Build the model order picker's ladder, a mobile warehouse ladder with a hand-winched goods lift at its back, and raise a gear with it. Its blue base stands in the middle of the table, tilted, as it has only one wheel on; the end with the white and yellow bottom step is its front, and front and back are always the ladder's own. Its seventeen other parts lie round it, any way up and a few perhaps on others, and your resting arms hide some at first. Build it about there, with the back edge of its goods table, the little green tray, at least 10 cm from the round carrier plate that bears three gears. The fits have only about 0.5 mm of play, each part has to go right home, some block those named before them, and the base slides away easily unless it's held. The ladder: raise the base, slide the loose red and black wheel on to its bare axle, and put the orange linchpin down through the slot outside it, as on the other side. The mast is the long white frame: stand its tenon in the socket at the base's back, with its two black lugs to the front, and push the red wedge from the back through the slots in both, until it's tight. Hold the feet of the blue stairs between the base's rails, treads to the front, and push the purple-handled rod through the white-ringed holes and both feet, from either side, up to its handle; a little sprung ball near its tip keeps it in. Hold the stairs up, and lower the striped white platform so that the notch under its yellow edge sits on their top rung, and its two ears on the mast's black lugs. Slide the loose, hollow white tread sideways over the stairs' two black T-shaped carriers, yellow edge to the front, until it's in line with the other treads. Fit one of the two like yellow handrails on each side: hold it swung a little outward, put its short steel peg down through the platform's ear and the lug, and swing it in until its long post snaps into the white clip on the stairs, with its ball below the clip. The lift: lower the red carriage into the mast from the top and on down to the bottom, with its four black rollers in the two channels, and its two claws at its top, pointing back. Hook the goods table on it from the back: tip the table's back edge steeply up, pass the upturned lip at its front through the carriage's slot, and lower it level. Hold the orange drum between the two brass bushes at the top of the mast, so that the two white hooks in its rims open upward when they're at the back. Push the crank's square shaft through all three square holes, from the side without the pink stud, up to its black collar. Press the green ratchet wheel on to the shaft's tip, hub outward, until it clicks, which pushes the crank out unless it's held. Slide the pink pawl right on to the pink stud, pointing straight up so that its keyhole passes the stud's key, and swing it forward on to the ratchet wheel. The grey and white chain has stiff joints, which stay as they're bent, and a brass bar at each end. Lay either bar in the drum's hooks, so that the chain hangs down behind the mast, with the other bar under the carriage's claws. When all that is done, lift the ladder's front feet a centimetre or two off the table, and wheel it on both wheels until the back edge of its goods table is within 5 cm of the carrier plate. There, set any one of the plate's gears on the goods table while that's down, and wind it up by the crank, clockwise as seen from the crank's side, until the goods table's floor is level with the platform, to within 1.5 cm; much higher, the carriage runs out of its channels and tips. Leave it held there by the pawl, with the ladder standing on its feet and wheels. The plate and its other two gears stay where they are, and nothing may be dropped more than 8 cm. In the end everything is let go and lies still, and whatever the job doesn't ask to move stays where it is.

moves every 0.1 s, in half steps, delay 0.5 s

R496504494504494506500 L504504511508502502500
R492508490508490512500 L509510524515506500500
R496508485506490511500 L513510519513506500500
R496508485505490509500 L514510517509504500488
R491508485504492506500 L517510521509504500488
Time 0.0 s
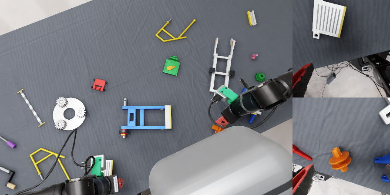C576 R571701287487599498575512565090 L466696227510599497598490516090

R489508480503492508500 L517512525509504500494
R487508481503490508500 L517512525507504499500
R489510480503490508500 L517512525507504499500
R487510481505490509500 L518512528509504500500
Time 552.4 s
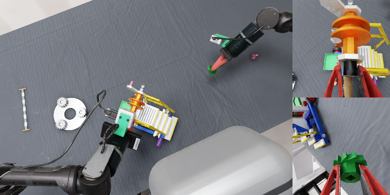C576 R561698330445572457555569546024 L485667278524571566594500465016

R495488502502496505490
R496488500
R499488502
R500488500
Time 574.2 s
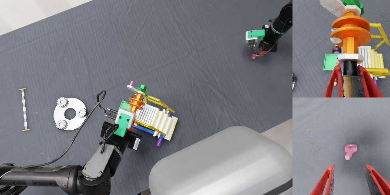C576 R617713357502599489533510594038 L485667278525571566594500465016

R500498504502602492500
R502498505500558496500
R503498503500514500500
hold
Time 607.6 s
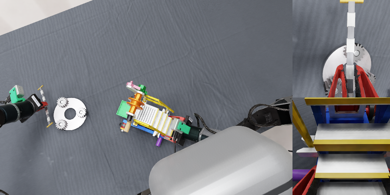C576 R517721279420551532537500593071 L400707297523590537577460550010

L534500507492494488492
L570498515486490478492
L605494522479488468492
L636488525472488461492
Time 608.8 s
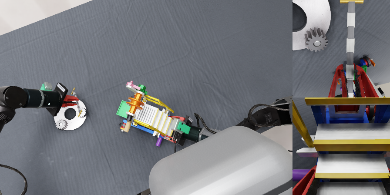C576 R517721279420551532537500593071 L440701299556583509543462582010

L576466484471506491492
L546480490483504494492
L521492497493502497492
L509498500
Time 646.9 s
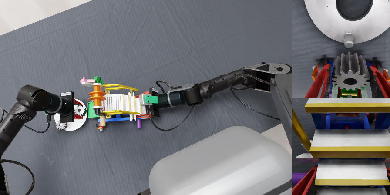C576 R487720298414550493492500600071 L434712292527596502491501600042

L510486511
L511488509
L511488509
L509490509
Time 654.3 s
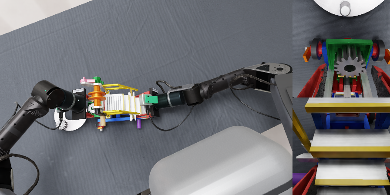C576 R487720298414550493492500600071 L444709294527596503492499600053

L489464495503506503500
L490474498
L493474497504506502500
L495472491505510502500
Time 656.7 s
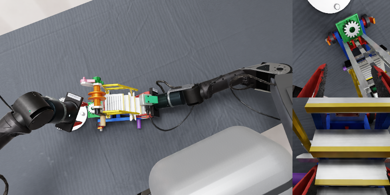C576 R487720298414550493492500600071 L446680284516597517537478590053

L501480487508512506500
L501480487508514506495
L507478485512520508495
L508476482514522508500
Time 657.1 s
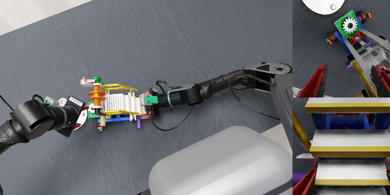C576 R487720298414550493492500600071 L447676281515597521549474584053

L508474482514522508500
L508474482516524509500
L507478484514522508500
L507478481514522508500
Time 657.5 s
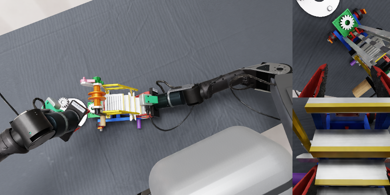C576 R487720298414550493492500600071 L449672278513596526559471575049

L510478483516524509500
L507482484514518508500
L509484484514522508500
L512482483517528512500
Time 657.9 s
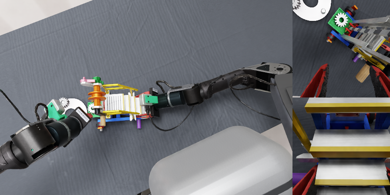C576 R487720298414550493492500600071 L451669275513594532572469562048

L508486486512518508500
L510490487512520508500
L513494491516526509500
L511496490510518507500
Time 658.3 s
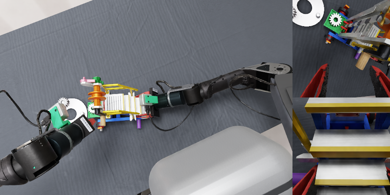C576 R487720298414550493492500600071 L454666272513591539583468546048

L510502493508514506500
L512506497510518507500
L515510496510520507500
L509510495506514505500
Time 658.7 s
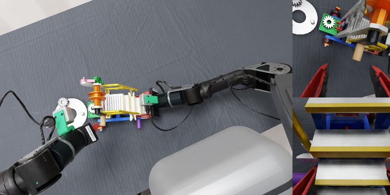C576 R487720298414550493492500600071 L456664270515588545591470528048

L505512498502506501500
L504512502502504501500
L504512502
L506512501
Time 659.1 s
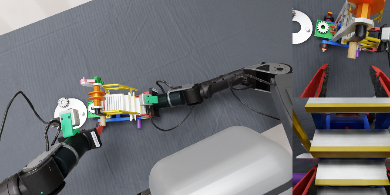C576 R487720298414550493492500600071 L459664270516585550595473516048

L506512501500504500500
L506510501
L504510502
L503508503501502503500
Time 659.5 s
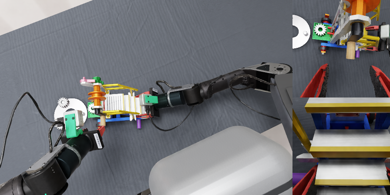C576 R487720298414550493492500600071 L459666270517584551596473513048

L504508502
L503506499
L503506499500504500500
L500506500
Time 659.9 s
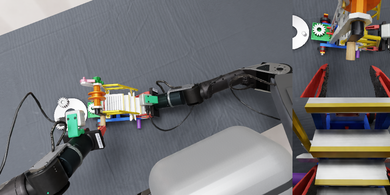C576 R487720298414550493492500600071 L460667271517584551596473511048

L500508500
L502506501
L502506501
L501506503
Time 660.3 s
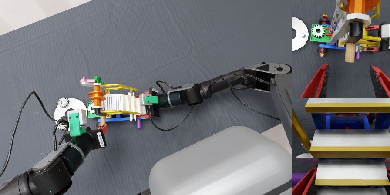C576 R487720298414550493492500600071 L461668271517584552596474510048

L501506503499502502500
L499506502
L499506502502502501500
L499506502
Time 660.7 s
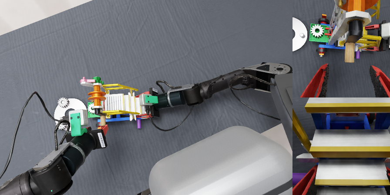C576 R487720298414550493492500600071 L461669272518584552596474509048

L500504500
hold
hold
hold
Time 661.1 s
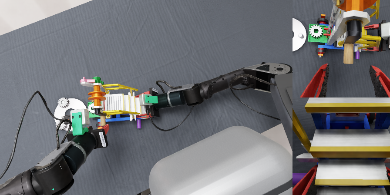C576 R487720298414550493492500600071 L461670272518584552596474508048

L501508503500500500480
L501514507500500500480
L503516508497500501489
L505516509
L505514509
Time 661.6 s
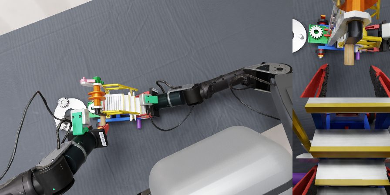C576 R487720298414550493492500600071 L461670272518584552596474508048

L503514508
L501512507
L502510505
L500510504
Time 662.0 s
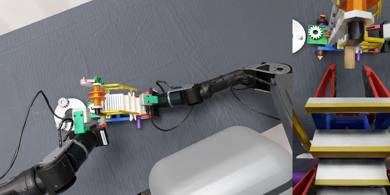C576 R487720298414550493492500600071 L462672274518584552596475507029

L500510504
L500508504
L501508503
L500506504
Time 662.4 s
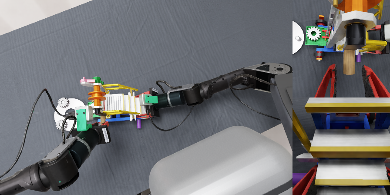C576 R487720298414550493492500600071 L463674275518584552596475507029

L499506502
L498506504
L498506504
L498506504
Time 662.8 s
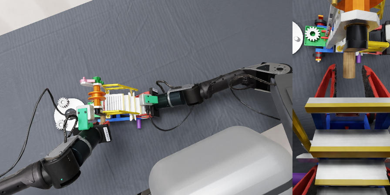C576 R487720298414550493492500600071 L463676276518584552596475507029

L501506503
L501506503
L499506502
L498506504
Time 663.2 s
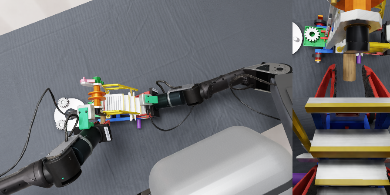C576 R487720298414550493492500600071 L463677277518584552596475507029

L498506504
L498506504
L499504502
L500502500500500500472
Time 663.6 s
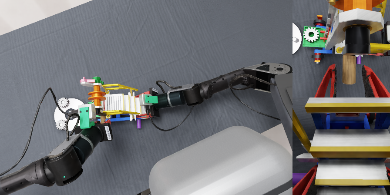C576 R487720298414550493492500600071 L464678277518584552596475507029

L499500502500500500472
L500500500500500500486
L498502499500500500487
L498502499500500500487
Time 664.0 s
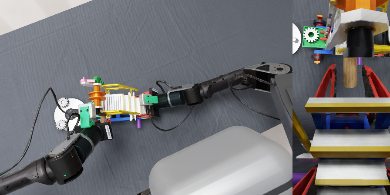C576 R487720298414550493492500600071 L464678278518584551596475508029

L498500499
L500500500
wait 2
L487500499
L477500498
L471500500
L470498499
L472494498
L476490500
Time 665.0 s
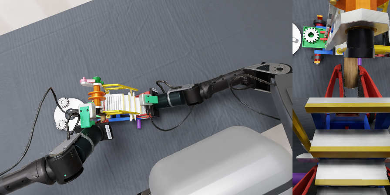C576 R487720298414550493492500600071 L464678278518584551596475507015

L478490499
L480488500
L480488500
L478488501
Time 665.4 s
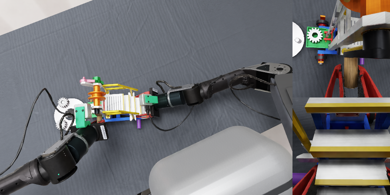C576 R487720298414550493492500600071 L460679277519584551596474506015

L482488501
L478480501
L474474499
L471468500
